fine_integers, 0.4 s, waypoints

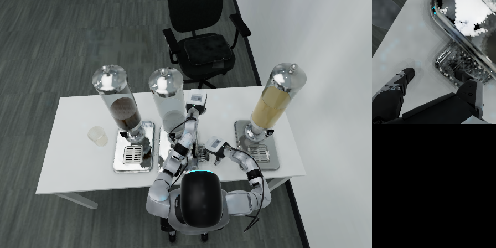R 284 -91 38, -17 8 -98, 74 67 -7, 67, tips 12 92 173, 10 180 179, -1 112 104, -22 117 102, -41 127 102. L 486 -56 236, 26 -45 -86, 94 -11 33, 31, tips 13 110 163, 20 162 176, 17 112 102, 38 117 97, 57 126 94. Camera -125 38 1145, 48 0 -87, -1 -100 0
28371,-9105,3823,-12077,-27001,-26,6736,1163,9235,17300,955,18011,17869,-125,11219,10449,-2194,11741,10190,-4108,12709,10188,48580,-5646,23564,20078,16627,-1232,3084,1339,10957,16323,1987,16237,17632,1704,11165,10179,3779,11693,9665,5702,12587,9361

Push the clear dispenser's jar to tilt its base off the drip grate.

29166,-9808,4161,-12264,-27181,245,6376,1163,9232,17301,955,18013,17868,-125,11219,10449,-2194,11741,10190,-4108,12709,10188,48767,-3795,25859,20258,16138,-675,2732,1339,10949,16326,1987,16249,17635,1704,11165,10179,3779,11693,9665,5702,12587,9361
